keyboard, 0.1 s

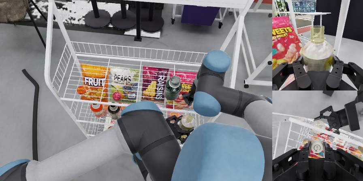R 241 780 365, 0 100 0, -97 0 -23, 30. L 244 961 329, 80 30 53, 55 -1 -83, 62. Camera 1071, -1 88 47, 100 1 0

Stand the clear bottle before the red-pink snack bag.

R> a1 r4 w1 z18 L> d2 f4 w4 x40
